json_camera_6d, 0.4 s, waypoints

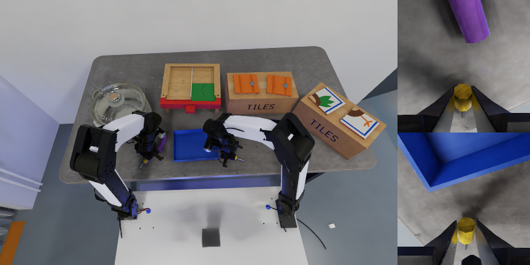R 146 103 896, 28 53 80, 31 -84 45, 17. L -224 113 898, -15 64 75, 78 54 -31, 17. Camera 862, -2 -47 -88
{"right": {"position": [0.146, 0.103, 0.896], "rotation": [-0.910, -0.121, 0.396, 0.308, -0.837, 0.451], "gripper": 0.017}, "left": {"position": [-0.224, 0.113, 0.898], "rotation": [0.610, -0.539, 0.582, 0.779, 0.542, -0.314], "gripper": 0.017}}

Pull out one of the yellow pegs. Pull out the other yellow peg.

{"right": {"position": [0.142, 0.102, 0.902], "rotation": [-0.916, -0.123, 0.381, 0.299, -0.843, 0.447], "gripper": 0.036}, "left": {"position": [-0.223, 0.111, 0.906], "rotation": [0.621, -0.540, 0.568, 0.770, 0.558, -0.311], "gripper": 0.036}}
